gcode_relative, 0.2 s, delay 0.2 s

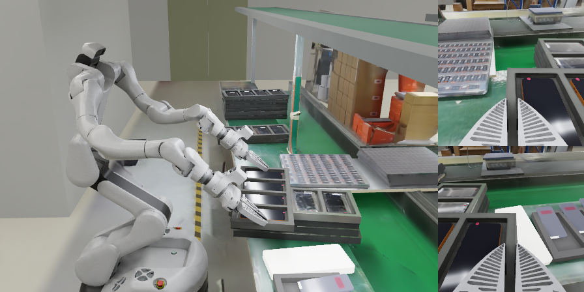R 603 -538 155, 78 -3 -62, -4 -100 0, 16. L 623 -71 156, 78 -4 -62, -4 -100 1, 16. Base. Camera 551 -1775 878, -8 94 -34, 100 8 0

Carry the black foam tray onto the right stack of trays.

T1 G91 G1 X0.7 Y-2.1 Z0.6 A-0.3 B-0.1 C-0.4 S30.8
T2 G91 G1 X-0.8 Y0.6 Z-1.1 A0.0 B0.0 C0.0 S31.0
